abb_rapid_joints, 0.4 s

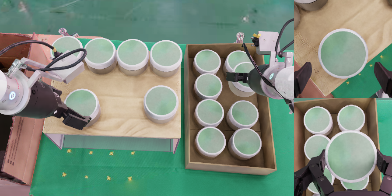R joints 106 -63 -87 60 -115 -62 130, 646 -237 172, 49 -2 -87, -3 -100 0, 84. L joints -120 49 88 -75 86 76 -83, 505 213 252, 26 -22 -94, -64 -77 0, 96. Camera 235 28 969, 39 1 -92, 4 -100 0
T_ROB_R: MoveAbsJ [105.7,-63.3,-87.2,60.3,-114.9,-61.9,130.0], vmax, fine, tool0;
T_ROB_R: g_MoveTo 83.7;
T_ROB_L: MoveAbsJ [-120.2,49.2,88.5,-74.8,85.8,75.7,-82.9], vmax, fine, tool0;
T_ROB_L: g_MoveTo 96.4;

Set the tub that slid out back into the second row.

T_ROB_R: MoveAbsJ [111.6,-59.7,-86.1,70.6,-109.1,-68.8,125.5], vmax, fine, tool0;
T_ROB_R: g_MoveTo 69.8;
T_ROB_L: MoveAbsJ [-118.2,51.4,88.9,-72.9,86.9,73.8,-82.8], vmax, fine, tool0;
